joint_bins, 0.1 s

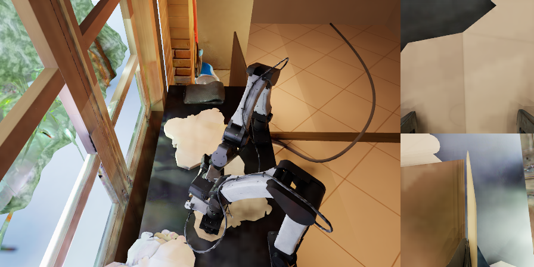R joints 60 106 61 -12 28 -30, 282 25 69, 64 19 -74, 77 -21 61, 2. L joints -30 92 45 -36 -1 -12, 232 178 15, 10 -4 -99, -32 -95 1, 76. Camera 256 606 936, 3 -69 -72, -100 -4 0

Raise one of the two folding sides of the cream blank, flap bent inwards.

128 128 128 127 128 128 51 128 128 128 128 128 128 197
